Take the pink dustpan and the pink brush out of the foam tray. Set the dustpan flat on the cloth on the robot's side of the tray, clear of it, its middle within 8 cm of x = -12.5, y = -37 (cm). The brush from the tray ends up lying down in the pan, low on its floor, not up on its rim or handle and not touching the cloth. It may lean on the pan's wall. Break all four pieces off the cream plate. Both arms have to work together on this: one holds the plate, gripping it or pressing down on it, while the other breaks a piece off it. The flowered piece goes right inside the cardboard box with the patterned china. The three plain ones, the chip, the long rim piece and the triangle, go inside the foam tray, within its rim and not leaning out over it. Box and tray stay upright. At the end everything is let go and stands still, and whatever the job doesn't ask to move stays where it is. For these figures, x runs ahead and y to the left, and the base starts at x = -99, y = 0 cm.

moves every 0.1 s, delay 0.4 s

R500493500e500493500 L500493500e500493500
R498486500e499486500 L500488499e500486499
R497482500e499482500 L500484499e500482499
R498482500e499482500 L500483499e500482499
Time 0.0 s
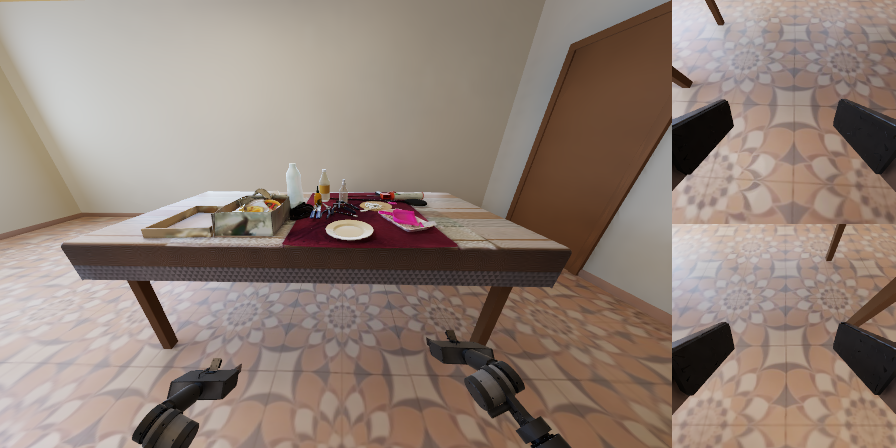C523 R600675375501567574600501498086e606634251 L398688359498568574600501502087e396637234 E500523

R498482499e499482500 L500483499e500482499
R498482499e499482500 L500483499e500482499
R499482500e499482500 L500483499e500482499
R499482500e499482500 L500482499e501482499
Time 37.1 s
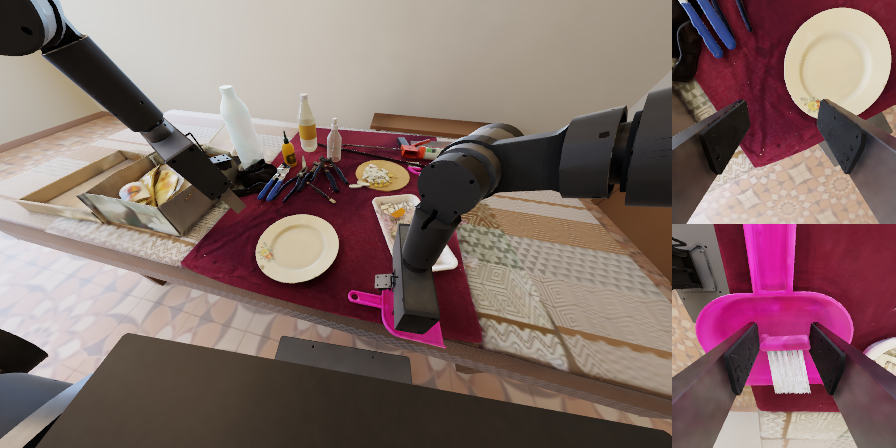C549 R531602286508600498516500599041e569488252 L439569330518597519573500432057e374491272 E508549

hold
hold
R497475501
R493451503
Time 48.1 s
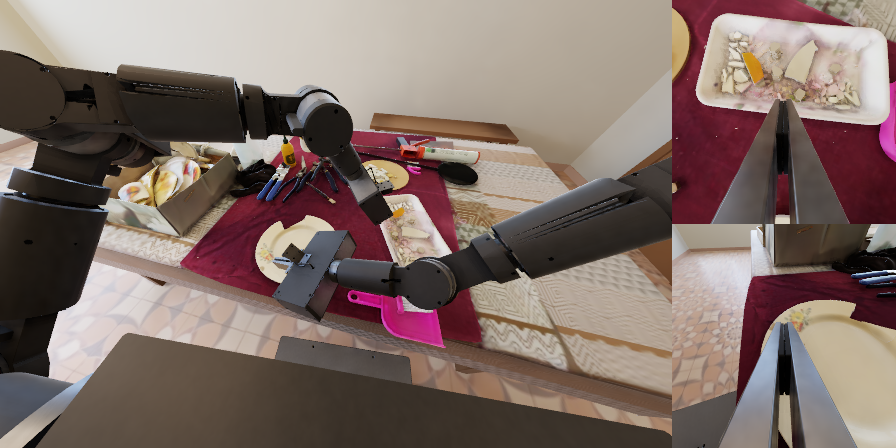C549 R463592304421550537542500591000e581515284 L521587339547587514528500404000e425512301 E509549

R507520506e506522512 L442511507494502519500
R503523502e504527513 L441514506494502519500
R501518500 L441514506494502519500
R500511500 L441514506494502519500
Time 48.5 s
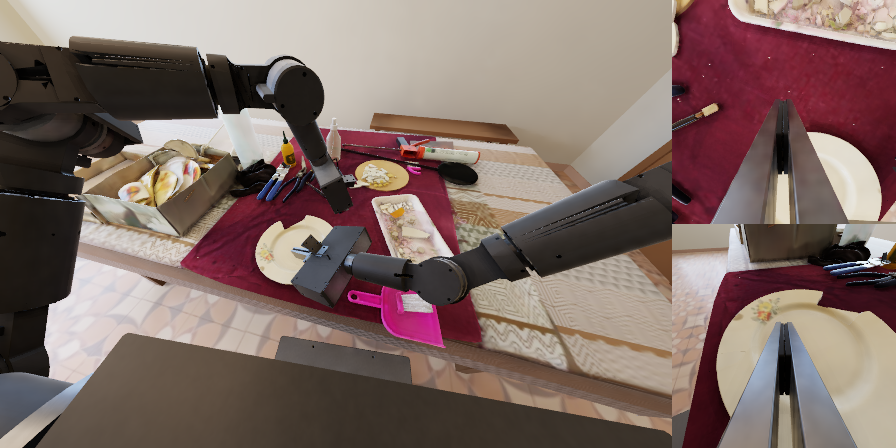C549 R473596313426550545552500585000e584518286 L496589344525596510531502405000e420510301 E509549

R499505500 L466508503496501511500
R500502500 L492502500
R501502499
R501502499
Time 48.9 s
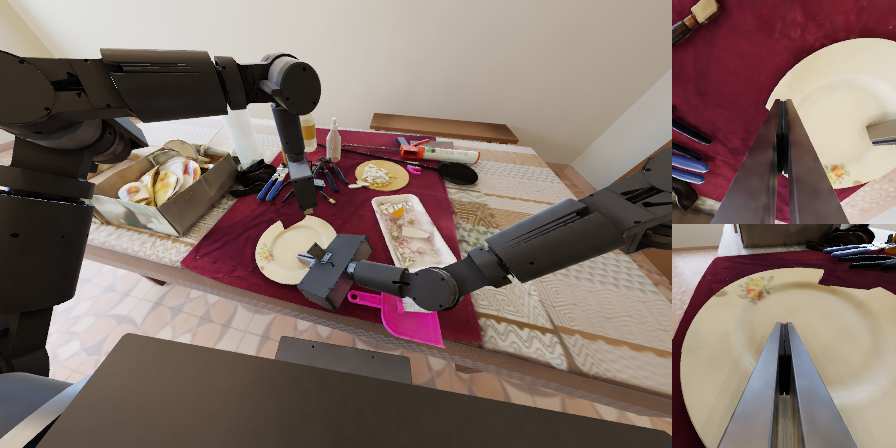C549 R474602314426550546552499585000e585524289 L473594346501600501528501404000e421513303 E509549

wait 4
L501509500498501506500
L502518501497502513500
L502518499498502510500
L501512498
L499507501
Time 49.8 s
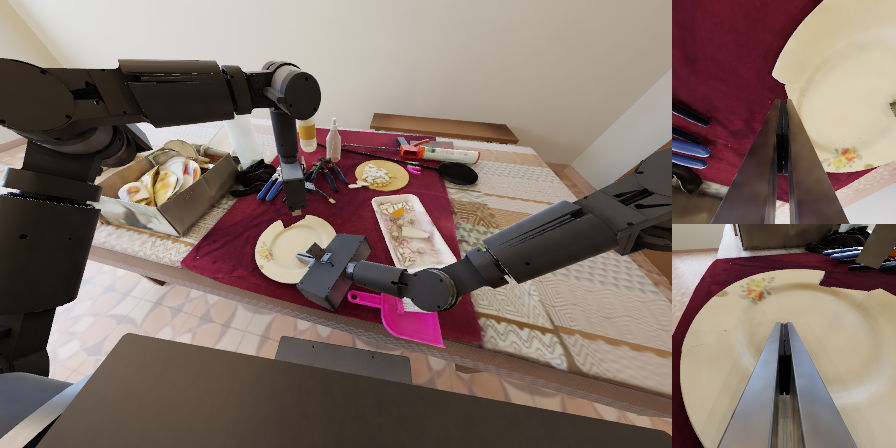C549 R473602314426549546552499585000e585525290 L468596347492600498528501404000e424516304 E509549

L499505502
L499505501
Re504505502 L500505502
Re503505502 L500503501
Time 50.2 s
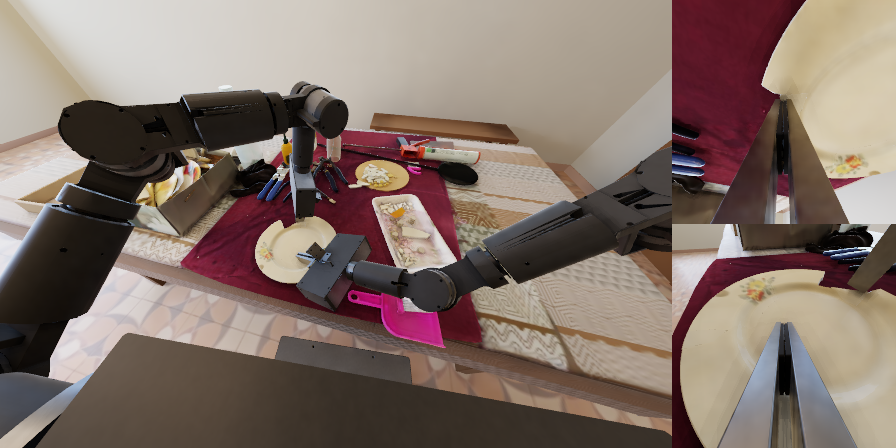C549 R473602314426549546553499585000e585525290 L469602346483598496525501403000e433522304 E509549

R500502499
Le497504503
R501502500 Le498504503
R501502500
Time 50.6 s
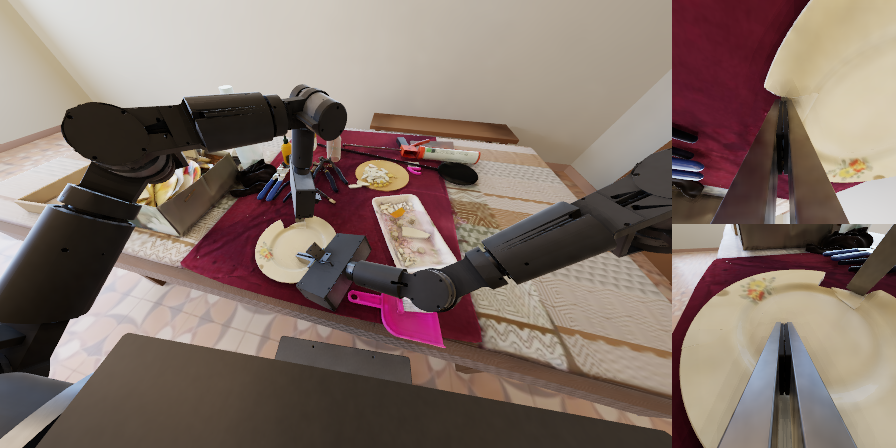C549 R473602314426549546552499585000e585526290 L469603347483599496525500403000e433523305 E509549

R501502499
R501502499
hold
L500502501
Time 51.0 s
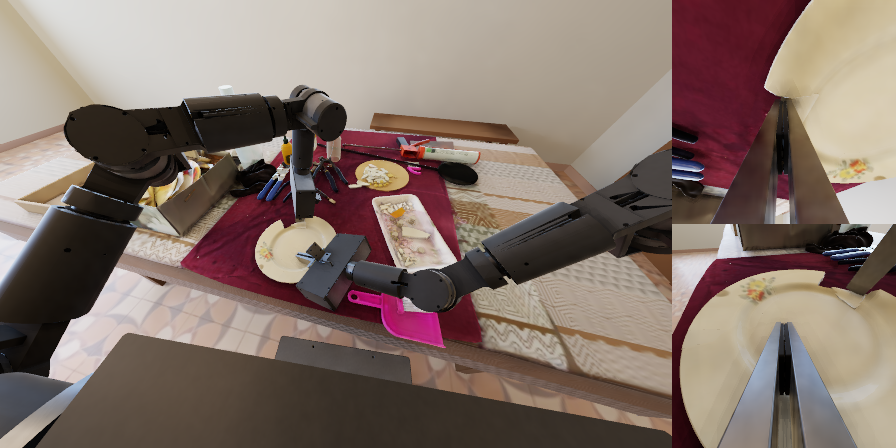C549 R473602314426549546553499585000e585527290 L469603347483599496525501403000e432524305 E509549

L499502501
L499502501
L500502501
L500502500
L499502501
L499502501
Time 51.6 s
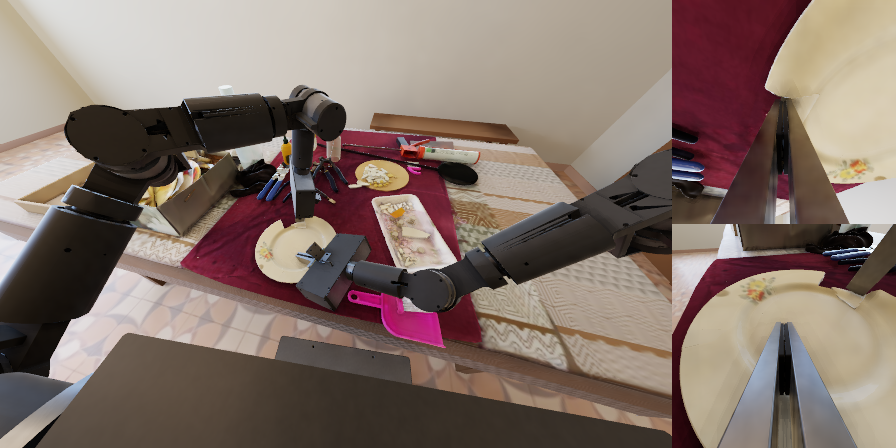C549 R473602314426549546553499585000e585527290 L469603347483599496525501403000e432524305 E509549

L500502500
L500502500
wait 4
R500502499
L499492501
R501502499 L499483501
R501502499 L500489500
L500497500
hold
hold
hold
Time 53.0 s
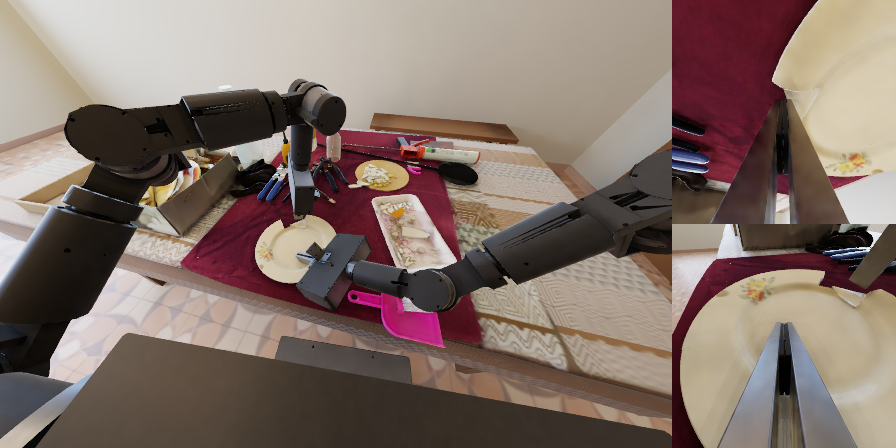C549 R473602314426549546553499585000e585527290 L468600348483598497526501403000e432523305 E509549

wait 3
L502501489500507495500
L504502478501515490500
L504499476502517487500
L503499478501516488500
L501504490501509493500
L498508503
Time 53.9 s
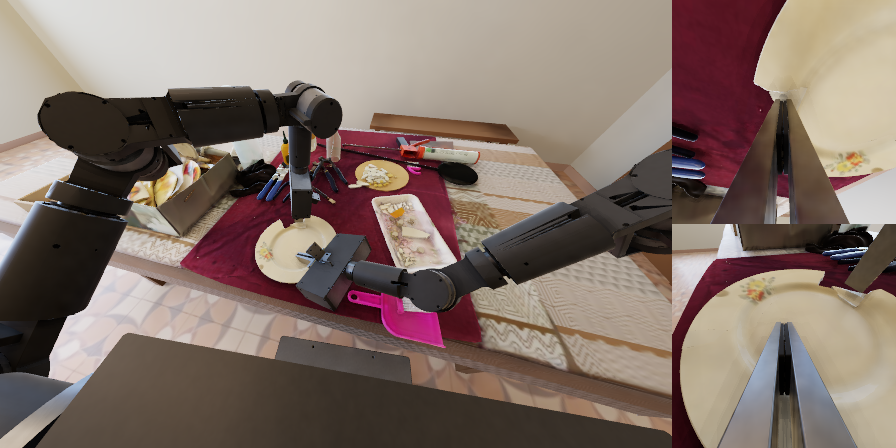C549 R478606314426549547553499585000e590530289 L474605343487599497517500401000e432524305 E509549

L497507507
L496504509
Re504505502 L495502509
Re504505502 L495501508
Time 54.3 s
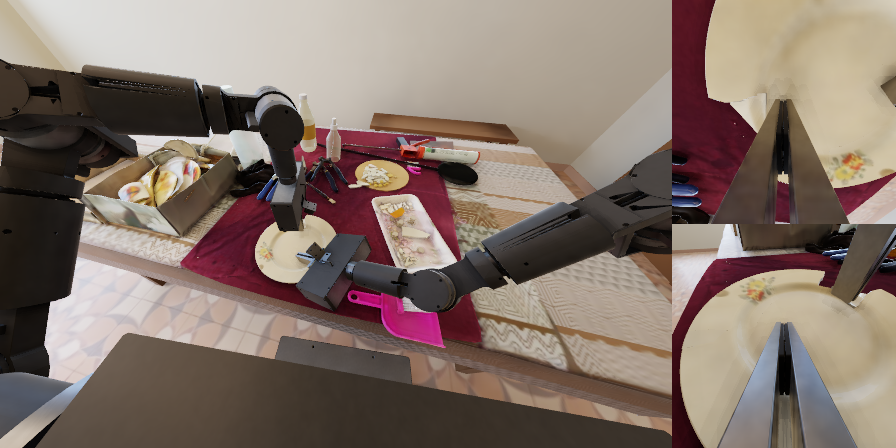C549 R478606314426549547553499585000e590531289 L475606337500600501499501400000e417517306 E509549

R501502499 L496500508
L496499508
L495500509
L495500509
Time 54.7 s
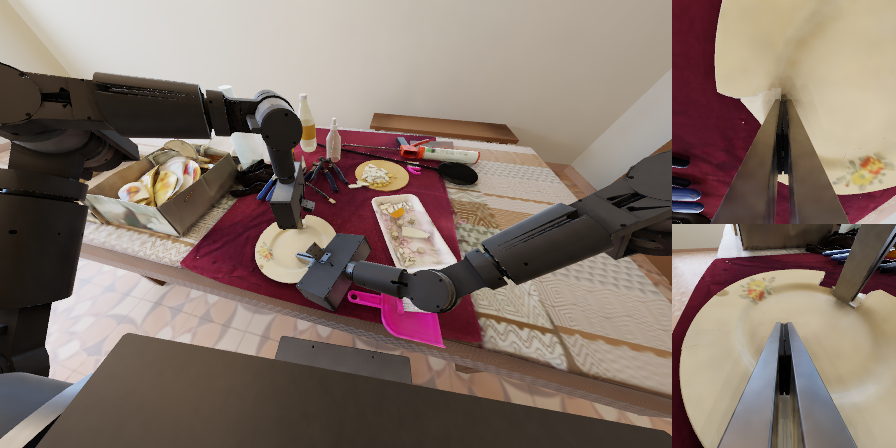C549 R478606314426549547553499585000e591531289 L473607340501600501499501400000e416519307 E509549

R501502497 L498491505
R503502494 L500483502
R503502493 L507482506500497500540
R503501493 L512485511500494500540
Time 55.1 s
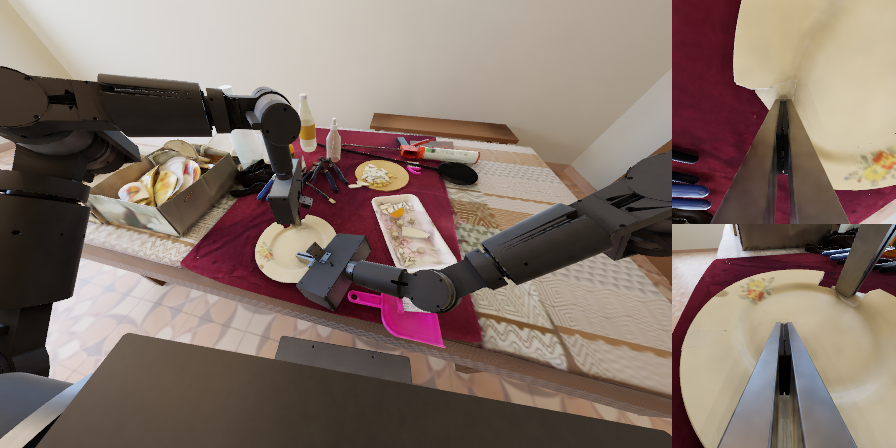C549 R478606314426549547553499585000e591532289 L472607344501600501499501400000e416519307 E509549

R502502496 L508493506500496500525
R501502498 L502499501
R501502499
hold
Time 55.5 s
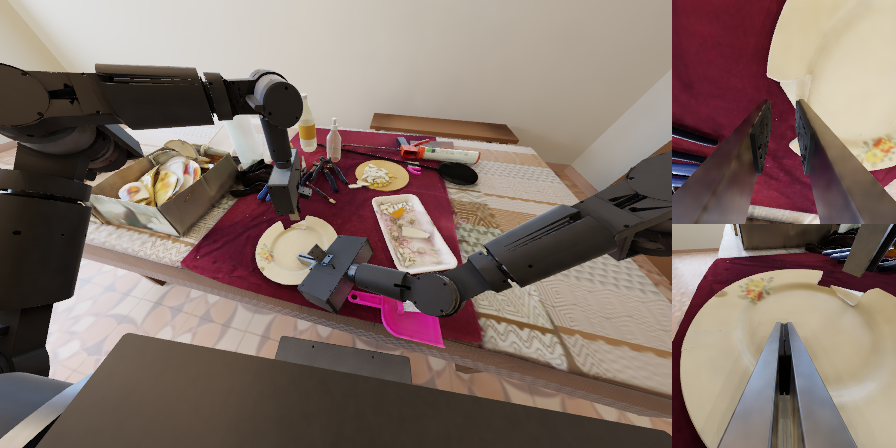C549 R479606312427549547554499584000e591532289 L473600348501600501504501400040e418519307 E509549

hold
R500502498
R500502499
hold
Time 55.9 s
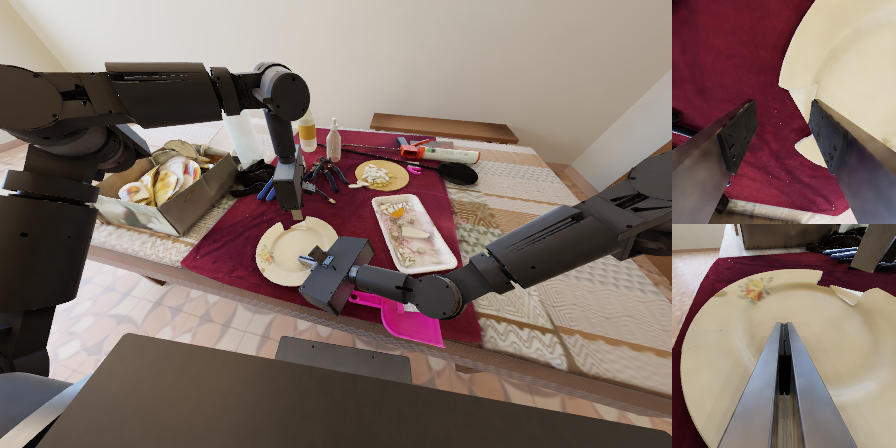C549 R479606312427549547553499584000e591531289 L474600348501600501504501400043e420519306 E509549

R500501500 L500501492500501500460
L500502484500502500460
R499501503 L499503482500502500480
R498501506 L500503483
R499502504 L501504485
L502506487
L503509490
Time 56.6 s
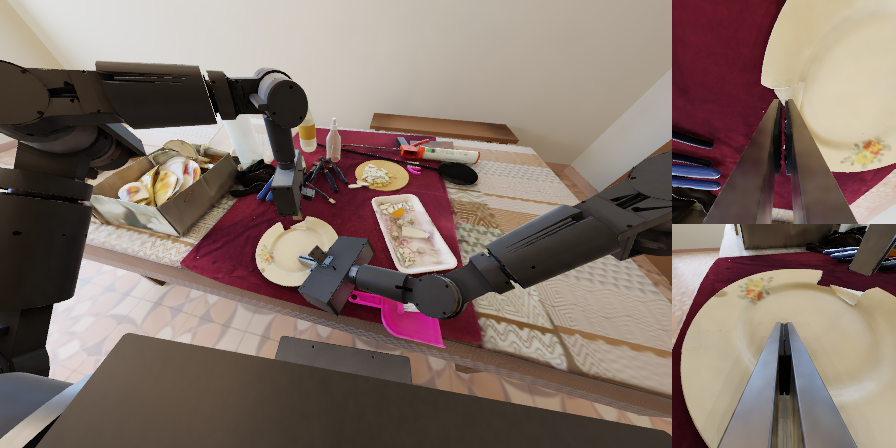C549 R479606312427549547553499585000e591531289 L474601343500600500503500400001e419518306 E509549

L504510492
L503506495
L501501499
hold
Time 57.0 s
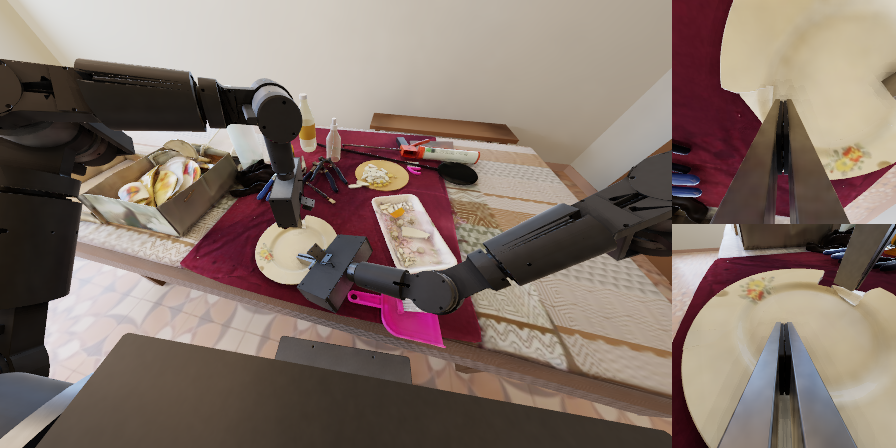C549 R478606313426549547553499585000e591531289 L474604336500600500502500400000e416516305 E509549

hold
hold
hold
hold
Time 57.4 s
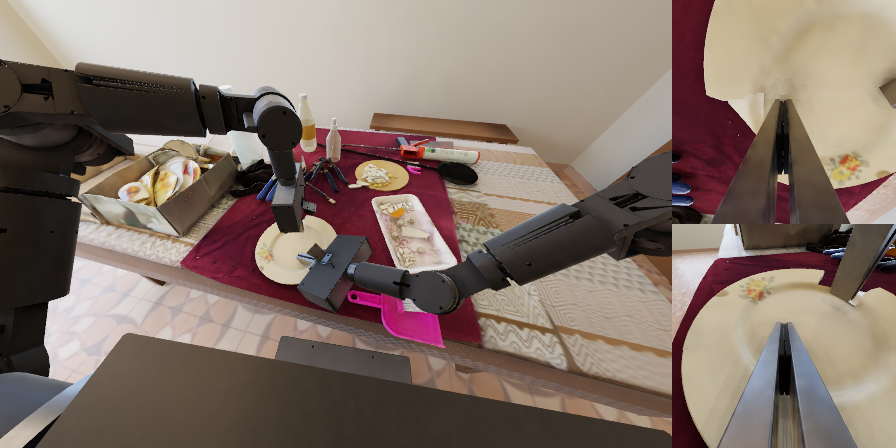C549 R478606313426549547553499585000e591531289 L475605335500600501502501400000e416516305 E509549

L500501500
L500503500
L500503500
L499503500
L499502501
L500503501
L500503500
L500503500
L500503500
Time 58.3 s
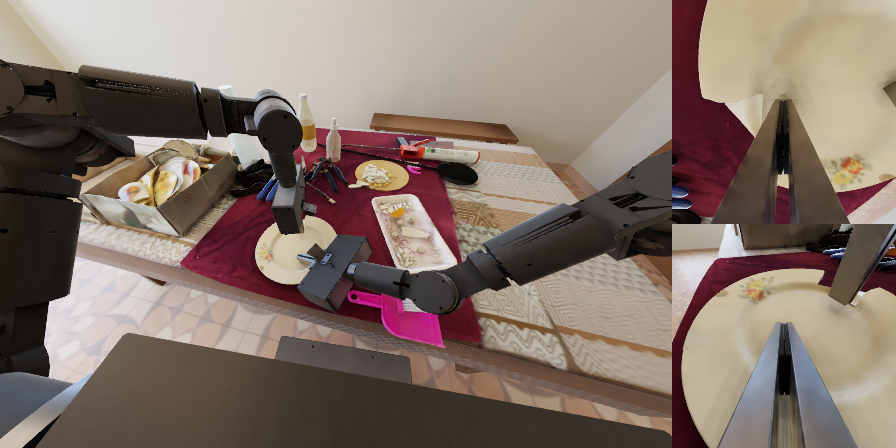C549 R478606313426549547553499585000e591531289 L475606335500600500502500400000e416516305 E509549

L500503500
hold
L500502501
L500503501
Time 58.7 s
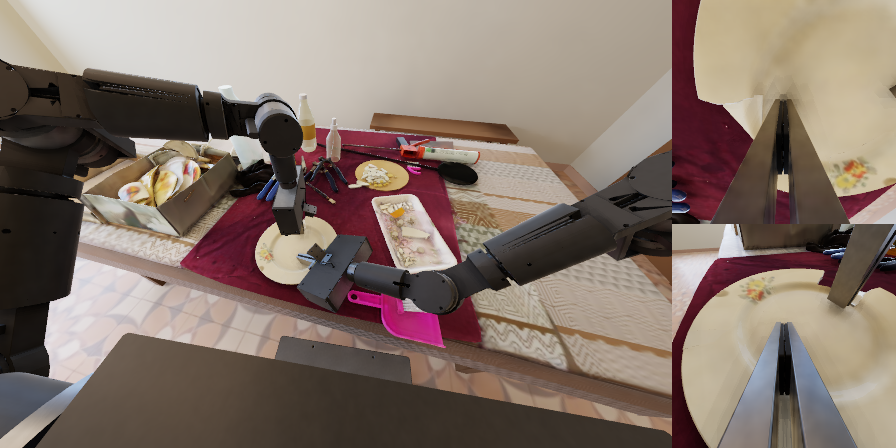C549 R478606313426549547553499585000e591531289 L475607335500600501502501400000e417517306 E509549

L500502500
L500502500
L500503500
L500502500
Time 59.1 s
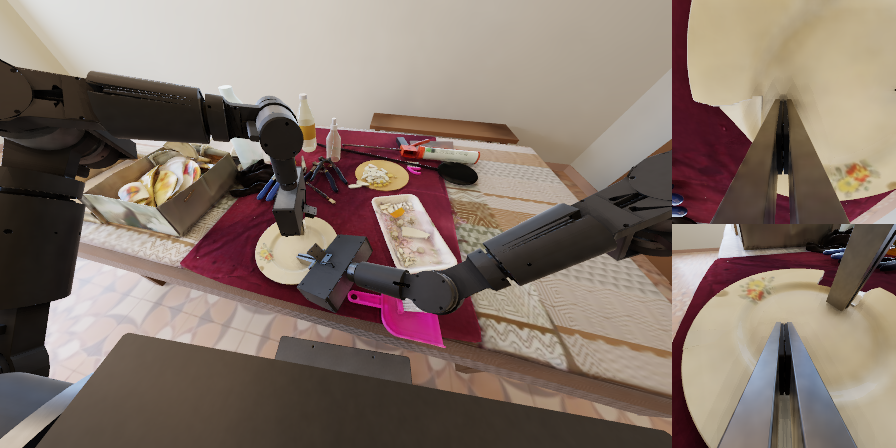C549 R478606313426549547553499585000e591531289 L475608335500600501502501400000e417517306 E509549

hold
L500500500
L500499500
L500498499
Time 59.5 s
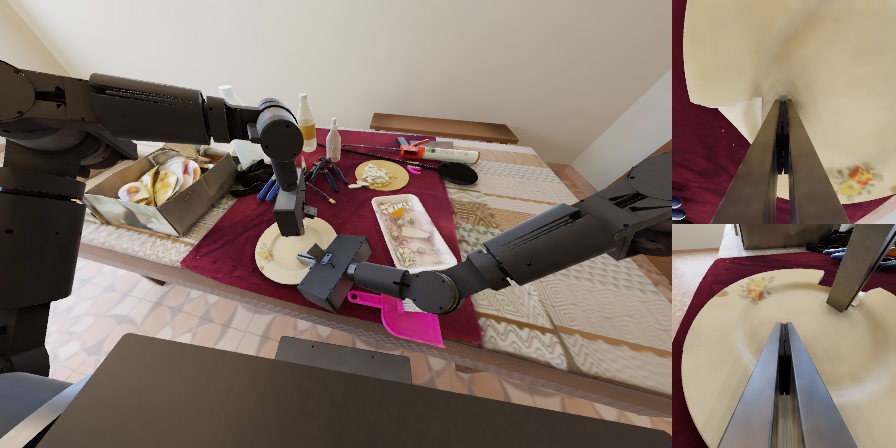C549 R478606313426549547553499585000e591531289 L475609336501600501502501400000e417518306 E509549

L500499500
L498499502
R501502500 L497499504
R501502500 L497499504
R501502500 L497499504
R500502499 L497499507
R500502499 L496499509
L495499509
R501502500 L495499509
R501502499 L494499510
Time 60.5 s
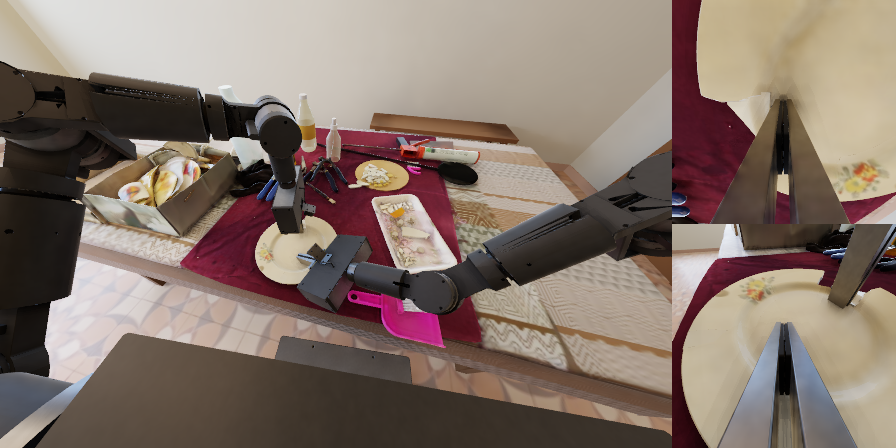C549 R478606313426549547553499585000e591532289 L474608337501600501502501400000e416518306 E509549

R500502498 L494500511
R500502498 L494500511
R500502498e503505502 L494500510
R500500500 L500500500500500500500
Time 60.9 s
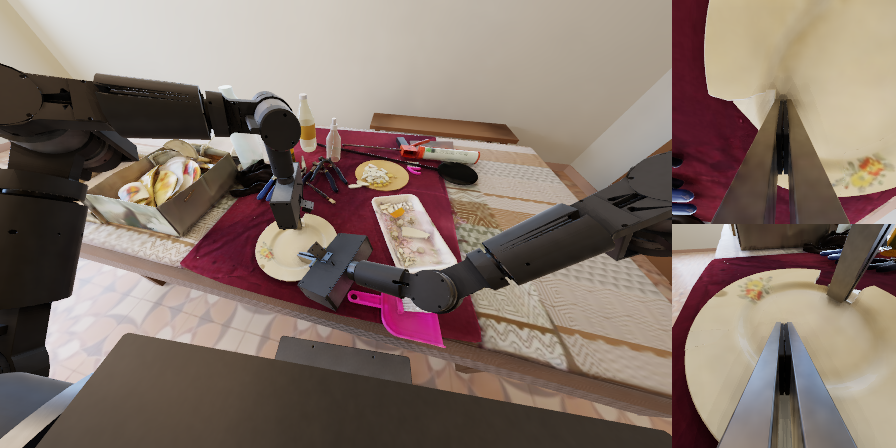C549 R479606314427549548554499584000e591532290 L472608341501600500502500400000e416519307 E509549

R500500500500500500500 L500500500
L496500507
L498501503
hold
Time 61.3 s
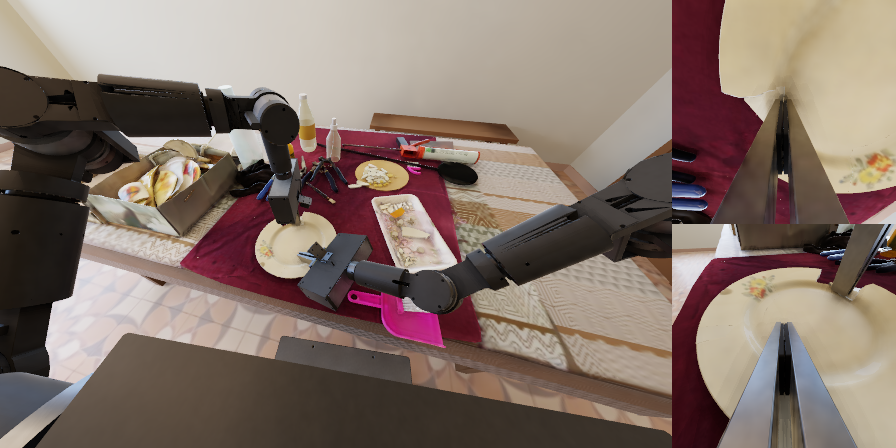C549 R479606314427549547554499584000e592533290 L471607343501600501503501400000e415520308 E509549

hold
R499497502499499500500 L500493499
R498494505498499500500 L500486498
R495496510 L501485503501492502500
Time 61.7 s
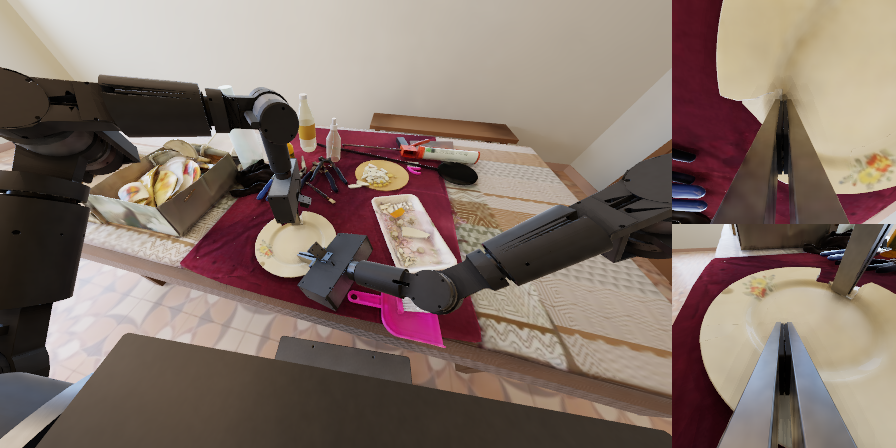C549 R479606314427549548554498584000e592533290 L471607344502600500502500400000e415520307 E509549

R494500513 L501488507501483504500
R496504508 L501489507500481505500
R499507502 L501490508499481504500
R502505496 L501494504499490502500
R503501493
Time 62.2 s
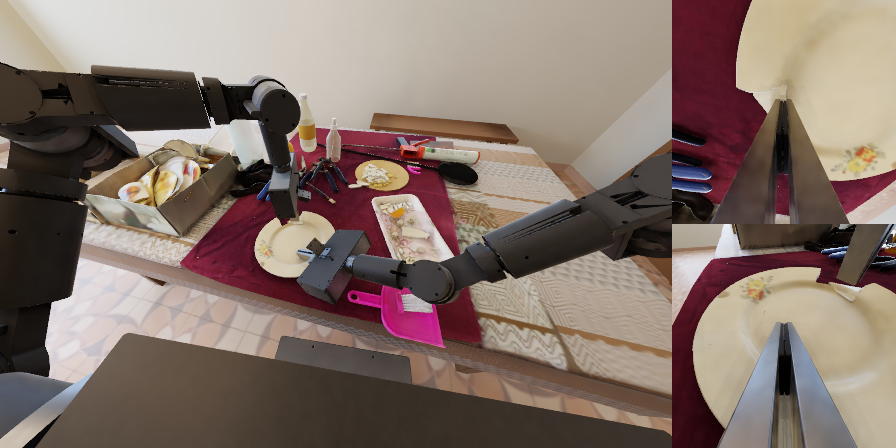C549 R477606317427550546553500585000e592532290 L471602345499600501515501401000e418519306 E509549

R504501492
R505501491e505503501
R503501495e504504501
R501501499
